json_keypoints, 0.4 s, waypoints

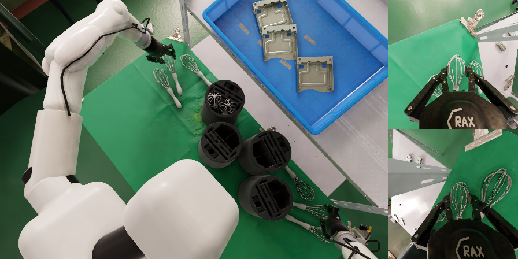R 552 -443 30, 33 3 -94, -80 -53 -29, 48. L 519 477 39, 33 -6 -94, 86 -38 33, 47. Camera 240 -7 1109, 14 15 -98, 75 -66 0
{"right": {"points": [513.2, -446.3, 143.7, 579.7, -424.7, 40.3, 525.2, -460.9, 20.3]}, "left": {"points": [480.2, 484.8, 152.2, 548.4, 464.3, 49.9, 490.3, 490.0, 28.1]}}

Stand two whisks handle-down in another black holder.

{"right": {"points": [490.2, -471.1, 182.4, 565.2, -427.9, 94.5, 531.1, -464.4, 66.2]}, "left": {"points": [471.5, 456.6, 240.7, 543.2, 409.9, 152.1, 505.5, 439.7, 123.5]}}
